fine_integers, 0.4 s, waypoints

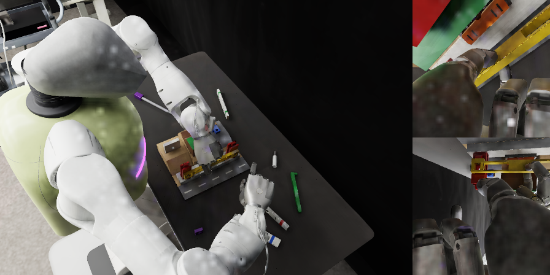R 449 -238 143, 42 62 -66, -74 -20 -65, 37, tips -44 -69 201, -40 -114 200, -20 -74 103, 1 -77 96, 20 -84 87. L 371 -90 70, 26 6 -96, -3 -100 -7, 9, tips -41 84 194, -39 101 194, -20 74 102, 0 76 96, 18 82 86. Camera 68 -598 1023, 30 52 -80, 86 -50 0
44890,-23768,14329,-19482,12191,-333,3687,-4395,-6920,20135,-4001,-11402,19976,-1974,-7427,10293,89,-7709,9629,2016,-8400,8662,37095,-8970,7043,-30461,540,-3983,939,-4055,8373,19421,-3939,10115,19444,-1962,7378,10168,18,7577,9629,1763,8187,8622

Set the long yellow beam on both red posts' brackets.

44847,-23810,14307,-19469,12196,-327,3948,-4379,-6970,20122,-3973,-11325,19954,-1975,-7429,10291,89,-7709,9629,2016,-8400,8661,37048,-8934,7098,-30445,537,-3967,1940,-4053,8372,19422,-3937,10108,19440,-1961,7375,10171,18,7578,9629,1761,8190,8620
